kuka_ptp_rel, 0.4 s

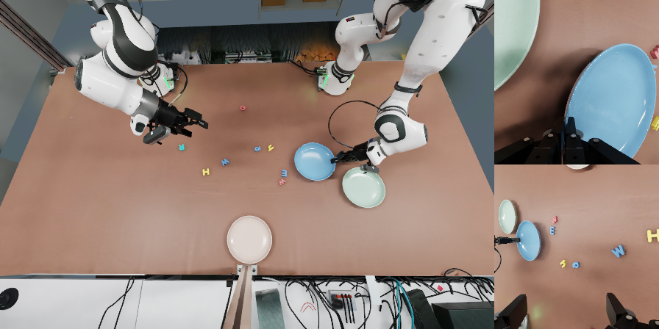R joints 13 -4 13 -125 47 129 -3, 470 -161 316, -1 60 -80, 2 -80 -60, 89. L joints 6 21 -4 -133 -54 136 47, 486 438 36, 0 -59 -81, 2 -81 59, 6. Camera 828 32 935, -34 -3 -94, 0 100 -3

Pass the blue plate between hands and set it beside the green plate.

R: PTP_REL {A1 0.02, A2 0.34, A3 0.01, A4 0.22, A5 0.08, A6 0.05, A7 -0.15}
L: PTP_REL {A1 0.11, A2 -0.10, A3 -0.07, A4 -0.06, A5 0.07, A6 0.00, A7 -0.04}
L: GRIP(0.4)
